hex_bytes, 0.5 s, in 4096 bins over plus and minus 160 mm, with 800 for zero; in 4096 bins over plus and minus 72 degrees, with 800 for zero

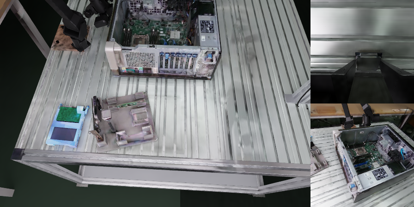R -214 735 824, 34 94 -3, 5 1 100, 43. Camera 749, 0 89 46, 100 0 0

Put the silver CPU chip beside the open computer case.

7FD7F77EC7FA7FE8043F8
